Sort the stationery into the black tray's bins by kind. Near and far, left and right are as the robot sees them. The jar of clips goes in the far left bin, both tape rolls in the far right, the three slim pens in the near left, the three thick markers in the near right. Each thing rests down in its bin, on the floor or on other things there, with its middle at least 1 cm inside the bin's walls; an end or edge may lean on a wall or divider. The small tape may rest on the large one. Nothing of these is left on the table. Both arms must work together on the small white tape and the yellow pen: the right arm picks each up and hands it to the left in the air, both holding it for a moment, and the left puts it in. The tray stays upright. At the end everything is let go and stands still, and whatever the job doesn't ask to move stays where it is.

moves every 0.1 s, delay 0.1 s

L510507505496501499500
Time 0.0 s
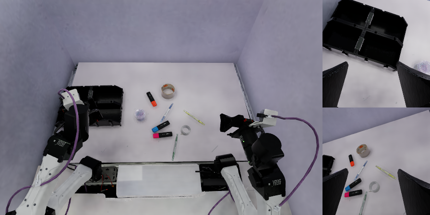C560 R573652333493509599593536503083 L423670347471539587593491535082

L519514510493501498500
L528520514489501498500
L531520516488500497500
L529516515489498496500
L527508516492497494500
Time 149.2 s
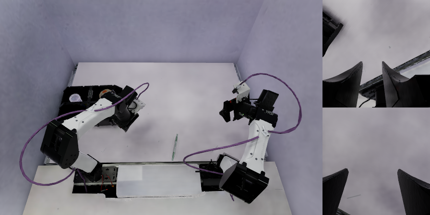C560 R584684359461558572589502546082 L461712344509599512578500437032

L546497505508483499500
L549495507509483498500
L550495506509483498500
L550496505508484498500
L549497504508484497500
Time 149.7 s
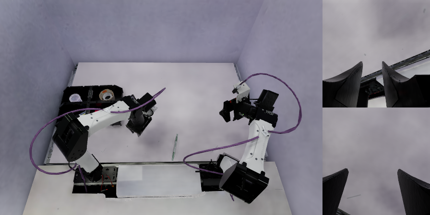C560 R584684359461558572589502546082 L479714339505599512584502447032

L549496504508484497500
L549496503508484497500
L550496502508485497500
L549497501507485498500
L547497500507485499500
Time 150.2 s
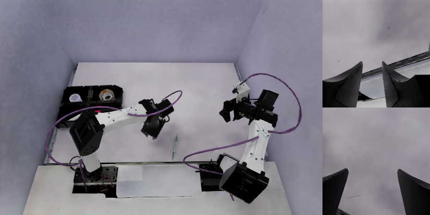C560 R584684359461558572589502546082 L495716336505599513589501455032

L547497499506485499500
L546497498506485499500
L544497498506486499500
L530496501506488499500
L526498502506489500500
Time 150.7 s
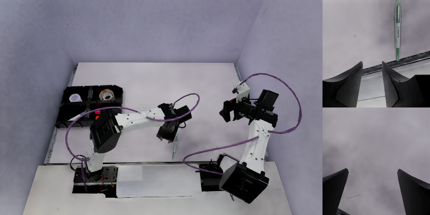C560 R584684359461558572589502546082 L513717332505599514593501465032

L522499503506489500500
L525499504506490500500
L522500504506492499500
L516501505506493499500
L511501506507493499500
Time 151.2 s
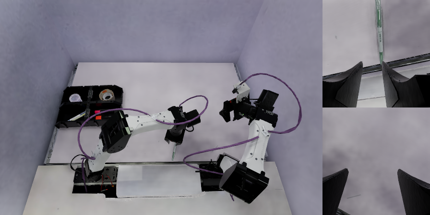C560 R584684359461558572589502546082 L522720329503599514596501472032

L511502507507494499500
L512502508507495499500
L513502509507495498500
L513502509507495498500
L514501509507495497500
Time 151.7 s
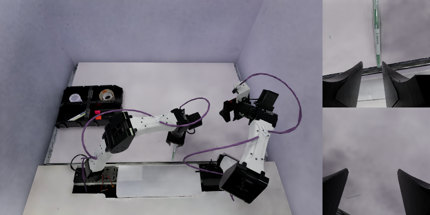C560 R584684359461558572589502546082 L522723328500599513597503475032

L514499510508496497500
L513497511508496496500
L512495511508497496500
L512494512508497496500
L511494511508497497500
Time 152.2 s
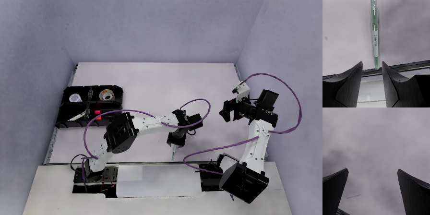C560 R584684359461558572589502546082 L523725328500599513597503476032

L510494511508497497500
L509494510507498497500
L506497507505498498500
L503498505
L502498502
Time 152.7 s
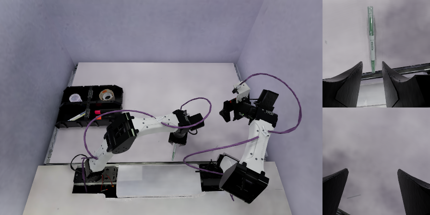C560 R584684359461558572589502546082 L526723330502598520598503478032

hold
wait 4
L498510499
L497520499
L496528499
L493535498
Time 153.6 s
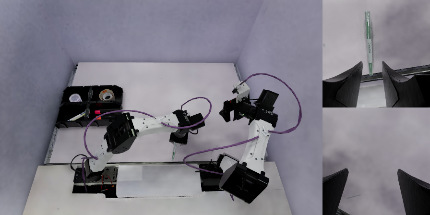C560 R584684359461558572589502546082 L527725331504598521598501479032

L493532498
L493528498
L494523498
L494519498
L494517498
